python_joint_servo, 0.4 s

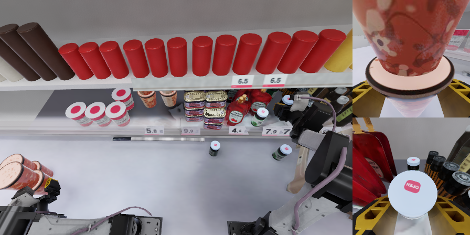R joints -29 115 63 30 -26 -12, 504 -424 100, 94 -1 -33, -1 -100 2, 44. L joints 92 134 48 79 59 4, 129 673 26, 84 54 -7, 54 -84 3, 81. Camera 26 9 700, 56 10 -82, 5 -100 -8
right.servo_j([-0.505, 2.001, 1.095, 0.520, -0.459, -0.202])
right.gripper.move(0.044)
left.servo_j([1.604, 2.339, 0.838, 1.380, 1.025, 0.075])
left.gripper.move(0.081)

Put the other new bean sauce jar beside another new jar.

right.servo_j([-0.427, 2.290, 1.414, 0.477, -0.354, -0.149])
right.gripper.move(0.038)
left.servo_j([1.378, 2.067, 0.503, 1.450, 0.828, 0.060])
left.gripper.move(0.075)
